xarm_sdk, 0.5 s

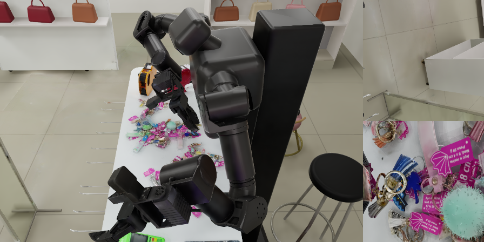R 34 -80 64, -53 16 -84, -28 -96 0, 38. L 377 443 239, 76 -31 -58, -38 -93 0, 103. Camera 221 929 989, -9 -75 -66, -99 12 1
right.set_servo_cartesian([33.9, -80.5, 64.5, -179.9, 33.4, -16.3])
right.set_gripper_position(314)
left.set_servo_cartesian([376.9, 443.4, 239.3, -179.6, -54.8, -22.5])
left.set_gripper_position(850)

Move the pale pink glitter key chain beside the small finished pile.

right.set_servo_cartesian([-23.6, -32.1, 31.0, -179.8, 38.8, -19.6])
right.set_gripper_position(0)
